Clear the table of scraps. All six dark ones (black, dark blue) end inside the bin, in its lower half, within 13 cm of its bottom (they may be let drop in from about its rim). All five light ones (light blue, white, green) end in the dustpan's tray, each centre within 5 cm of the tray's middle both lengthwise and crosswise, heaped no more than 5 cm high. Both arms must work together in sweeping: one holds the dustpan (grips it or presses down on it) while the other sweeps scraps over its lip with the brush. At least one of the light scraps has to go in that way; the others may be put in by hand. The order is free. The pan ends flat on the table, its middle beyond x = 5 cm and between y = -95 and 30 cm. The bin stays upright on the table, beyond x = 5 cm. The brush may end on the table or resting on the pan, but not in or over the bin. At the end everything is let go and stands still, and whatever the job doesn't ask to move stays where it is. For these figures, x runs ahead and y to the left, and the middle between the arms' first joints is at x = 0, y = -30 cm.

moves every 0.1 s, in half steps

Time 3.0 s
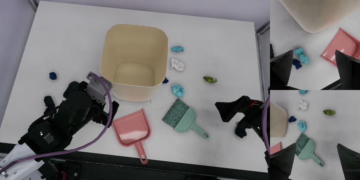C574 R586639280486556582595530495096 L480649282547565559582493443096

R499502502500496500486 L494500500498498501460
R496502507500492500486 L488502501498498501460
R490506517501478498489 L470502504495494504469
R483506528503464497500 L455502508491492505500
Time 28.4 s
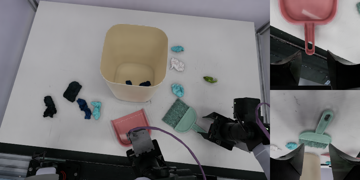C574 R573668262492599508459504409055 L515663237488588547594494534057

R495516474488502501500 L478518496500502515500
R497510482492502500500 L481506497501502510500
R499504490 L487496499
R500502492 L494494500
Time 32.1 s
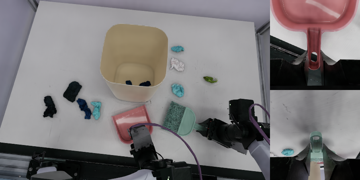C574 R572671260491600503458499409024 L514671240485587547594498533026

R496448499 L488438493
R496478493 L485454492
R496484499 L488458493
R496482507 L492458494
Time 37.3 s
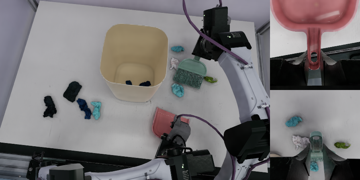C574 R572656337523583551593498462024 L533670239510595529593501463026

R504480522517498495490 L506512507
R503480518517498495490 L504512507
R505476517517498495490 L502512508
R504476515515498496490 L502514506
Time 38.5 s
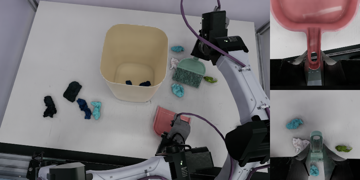C574 R572656339523580555593498463024 L534671240512595528593499463026

R502484508506498498490 L498502499
R501494504 L498502499
hold
R499506498
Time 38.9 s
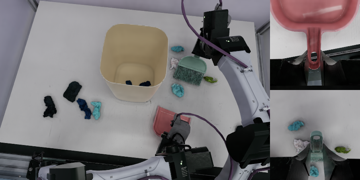C574 R572654339524578557593499464024 L534672240512595528593499463026

R499506498
R499506498
R499506498
R499506498
R499506498
R499504498
R499504498
R497516488
R492528477
R484526457
R475506447504500501490
R468490436508502500490
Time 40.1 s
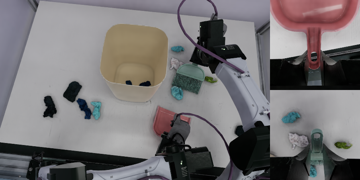C574 R570660332523581554594496465024 L534672240512595528593499463026

R465484435509502502490
R470484436511506501490
R473484439511506503490
R474486437509508504490
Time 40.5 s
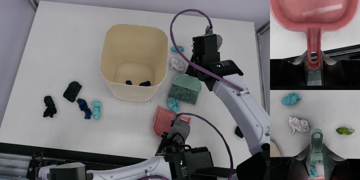C574 R565659319523580555594496467024 L534672240512595528593499463026

R474488437509508504490
R472488437509508502490
R473490433507508502490
R475490432507510502490
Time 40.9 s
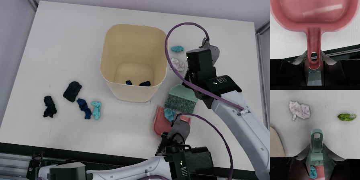C574 R560657308523579557594497467024 L534672240512595528593499463026

R474490430507510502490
R480490437504510501490
R484494442502510501490
R492500455500510500490
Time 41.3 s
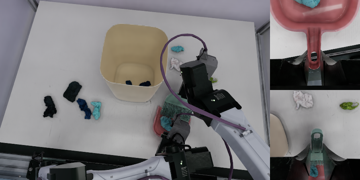C574 R555654299522577559594499466024 L534672240512595528593499463026

R498508461498510499490
R505490480498508499490
R511470495498508499490
R520452519498506499490
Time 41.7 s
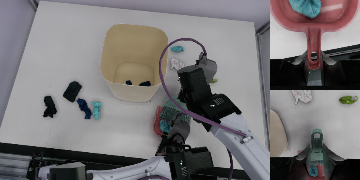C574 R554653296522578558594499466024 L534672240512595528593499463026

R524432541500506500490
R531430558500506500490
R535446559493504498490
R524486533486500496490
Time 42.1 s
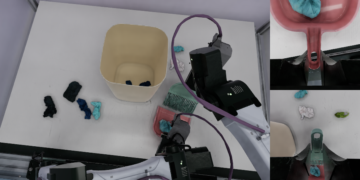C574 R558638306524574563592503462024 L534672240512595528593499463026

R513512511484498496490
R505524495484496496490
R500522494487496499490
R499520498489498499490
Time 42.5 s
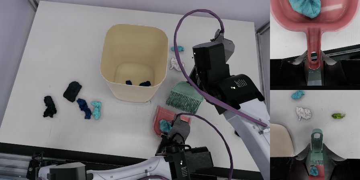C574 R560638306525576560592500462024 L534672240512595528593499463026

R499518502492498500490
R499516502494498500490
R499510504
hold
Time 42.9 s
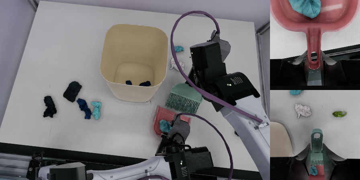C574 R559641305524578557593498463024 L534672240512595528593499463026

R501496504
R501496502
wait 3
R508504500497504503490 L500506500504500499490
R516510500495506504490 L502514499507500496490
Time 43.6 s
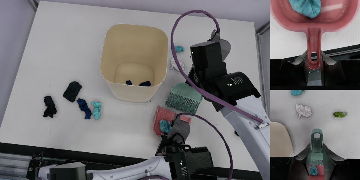C574 R559641306524578558593498463024 L534672240511595528593500463026

R536524494486510508490 L499520498511500495490
R556538491481516514490 L503520497513500494490
R569550485474520518490 L508506498510500493524
R572556482470522521490 L510496497509500493524
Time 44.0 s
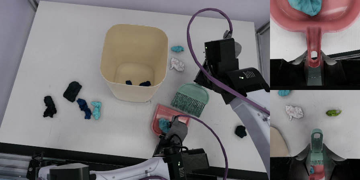C574 R569645306525584549589500455024 L532676240510594531593502463036

R553548481472516518490 L510494497506500492522
R546550479472516520490 L516488500506500490500
R548548478473516522490 L516486498506500490500
R542542480477514521490 L520484498505500488500
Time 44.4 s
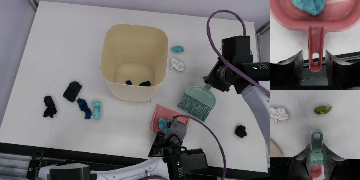C574 R579653304522591535584501446024 L531677240509594532593503463049

R548548478475516522490 L518476497506500490500
R554552477473518522490 L513470494504498491500
R547548476474514520490 L509468495502498493500
R546552473472514520490 L499448498500498492500
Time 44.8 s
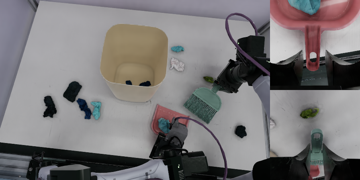C574 R590660302517596523578502437024 L532677240511594533593503462049

R549554468473516522490 L491428498500498492500
R543546469475514522490 L489418497500498492500
R537548469477514521490 L473406501500496494500
R535546468476516519490 L462402504498496494500
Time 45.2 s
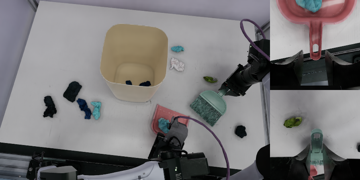C574 R600668300510599512571501429024 L530669239513593534593500462049

R528542467478514519490 L456406506
R521544469480512518490 L447404511
R516548469480512518490 L438410515498496499500
R513544472483510515490 L435422520498494499500
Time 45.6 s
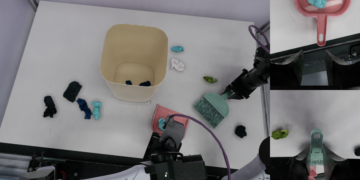C574 R606675297505600504565500424024 L525656240517592534593497463049

R506542476485508514490 L425428527496494501540
R498538480489506511490 L416436527496496501540
R495534483492504508490 L418444525495498504532
R491528484492502508490 L415448524495498504500
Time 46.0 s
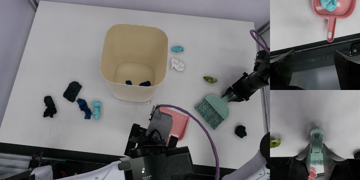C574 R608679296502600500562499422024 L516645244518592536594494467090

R489528482494502508490 L417448523494500502500
R486526479492500508490 L419456521493500504500
R486524479491500507524 L415456522493500504500
R485520477491500507524 L413458522492500502500
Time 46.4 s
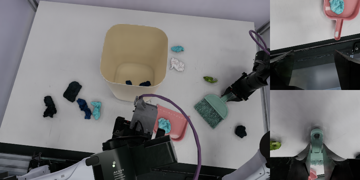C574 R608681296502600501562500422034 L506637249519591536595492470091

R485518477491500507523 L414466520493500504500
R487516477491500507500 L410468519493500504500
R487516477491500507500 L410470519495500504500
R488514478491500507500 L414476518493500504500
